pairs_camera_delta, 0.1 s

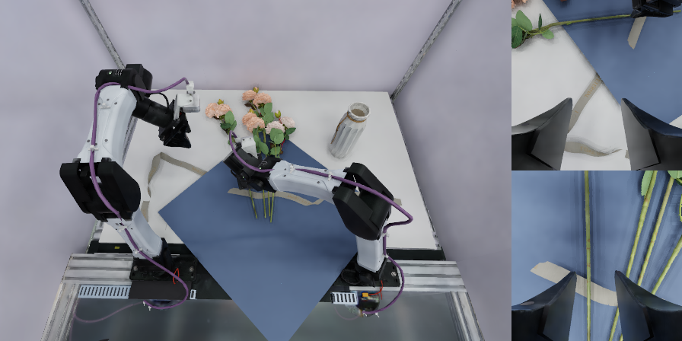R -20 28 884, -14 -15 98, 97 -23 11, 41. L -201 -100 761, 71 27 65, 14 85 -50, 51. Camera 842, -1 -49 -87

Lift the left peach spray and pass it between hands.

R: position x=-6 y=+2 z=+5 rotation rx=+0.0 ry=+0.0 rz=-0.1 grip=-1 | L: position x=+0 y=+0 z=+0 rotation rx=+0.0 ry=+0.0 rz=+0.1 grip=-1
